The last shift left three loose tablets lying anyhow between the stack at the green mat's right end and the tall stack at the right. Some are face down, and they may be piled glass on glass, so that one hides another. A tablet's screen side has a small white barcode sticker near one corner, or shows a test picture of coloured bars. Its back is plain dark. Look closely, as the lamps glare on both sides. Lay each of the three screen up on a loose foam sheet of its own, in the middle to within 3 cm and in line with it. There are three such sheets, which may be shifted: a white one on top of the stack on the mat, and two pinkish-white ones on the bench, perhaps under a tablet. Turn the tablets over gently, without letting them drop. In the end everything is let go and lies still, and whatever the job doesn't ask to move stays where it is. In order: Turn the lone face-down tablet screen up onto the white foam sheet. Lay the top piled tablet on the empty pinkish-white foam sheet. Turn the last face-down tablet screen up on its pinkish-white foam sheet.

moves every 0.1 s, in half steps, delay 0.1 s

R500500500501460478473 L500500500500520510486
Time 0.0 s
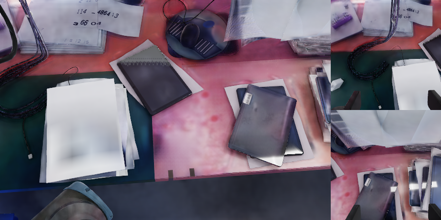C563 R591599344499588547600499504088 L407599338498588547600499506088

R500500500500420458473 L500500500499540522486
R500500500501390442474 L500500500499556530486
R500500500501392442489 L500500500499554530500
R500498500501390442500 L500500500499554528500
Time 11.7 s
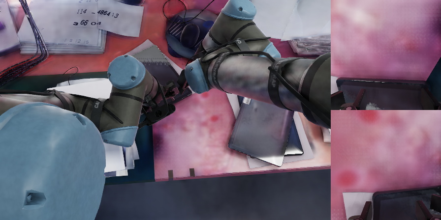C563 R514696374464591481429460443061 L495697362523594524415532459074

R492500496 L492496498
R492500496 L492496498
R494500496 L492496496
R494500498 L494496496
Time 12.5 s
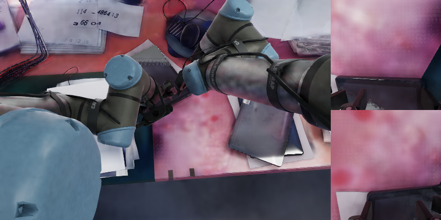C563 R512695373464591481429460443061 L493696361523594525415532459074

R494500496 L494498496
R494500496 L492500498
R494500498 L494498496
R494500498 L494498498
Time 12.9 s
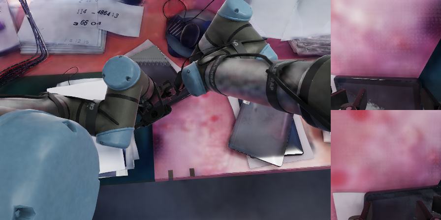C563 R512695372464591481429460443061 L492696361523594525415532459074

R494500498 L494498498
R496500498 L496500498
hold
hold
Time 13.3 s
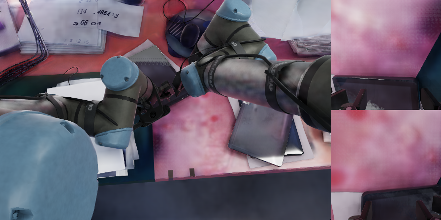C563 R511696372464591481429460443061 L492696360523594525415532459074

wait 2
R500502500
hold
R500504500
R500506500
R500508500
R500506498
R500506498
R500506500
R500506500
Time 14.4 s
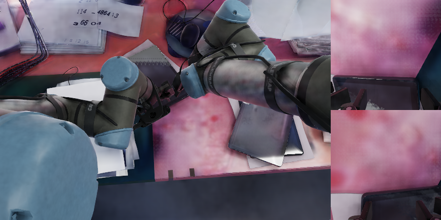C563 R511696372464591481429460443061 L492696360523594525415532459074

R500506500
R500506500
R500506500
R500506500
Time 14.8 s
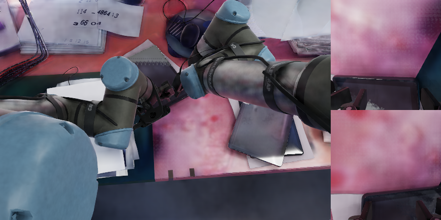C563 R511697372464591481429460443061 L492696360523594525415532459074

R500506500
R500506500
R502506500
R502506498
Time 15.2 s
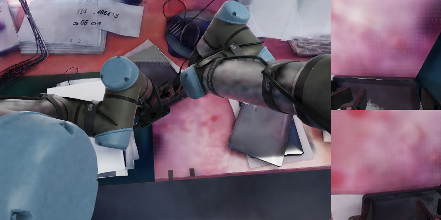C563 R511698372464591481429460443061 L492696360523594525415532459074

R502508498
R500508500
R500500500
R500500500
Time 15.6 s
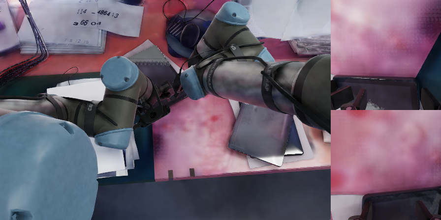C563 R510698372464591481429460442061 L492696360523594525415532459074

R500498498
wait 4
L500502500
L500506500
L500508498
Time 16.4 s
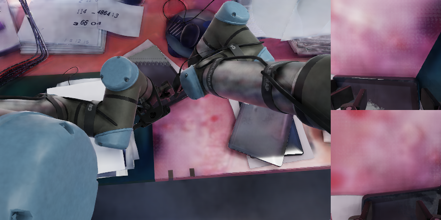C563 R511698372464591481429460443061 L492696360523594525415532459074

L500508498
L500504498
hold
hold
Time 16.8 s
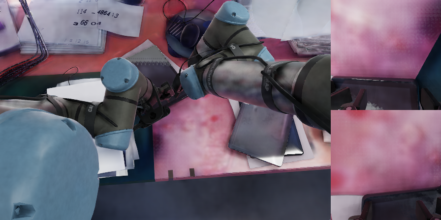C563 R511698372464591480429460443061 L492697360523594525415532459074

hold
R508498504
R519494511
R525492513
R518494509
R506498502
hold
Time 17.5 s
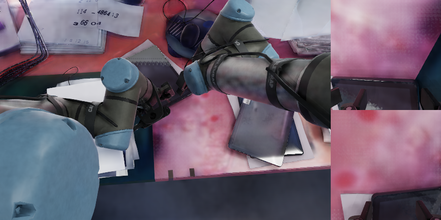C563 R514697373465591480428460443061 L492697360523594525415532459074

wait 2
R500504500 L500504500
R500506502 L500506500
R502510500 L500508500
R502512500 L498508500
R502510500 L498508500
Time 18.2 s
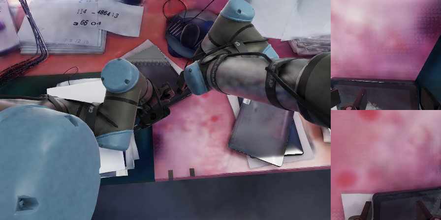C563 R514697374464591481429460443061 L492698360523594525415532459074

R500510498 L498506500
R500508498 L500504500
R500510498 L500504502
R500510498 L500506502
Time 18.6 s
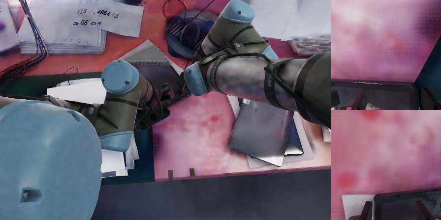C563 R514699374464591481429460442061 L492699360523594525415532459074

R498508498 L500506502
R498506496 L502502502
R496506494 L504500502
R496506494 L504500502
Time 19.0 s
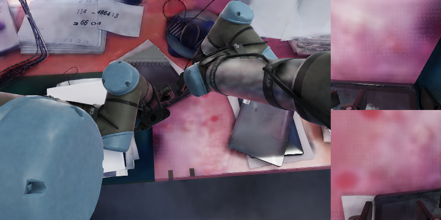C563 R514699374464591481429460443061 L492700360523594524415532459074

R496504496 L504500504
R498504498 L502500504
R498504496 L504498504
R498504496 L502498504
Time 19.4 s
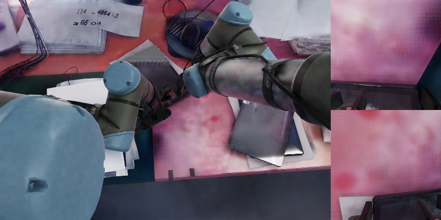C563 R513699373464591481429460443061 L492700360523594524415532459074

R496502496 L504498504
R496500498 L502498504
L502498504
L502498504
L502498504
L502496504
L502496504
L502496504
L502496504
L502496504
L504496502
R498498496 L504494502
R502496492 L508494498
R507496486 L514492493
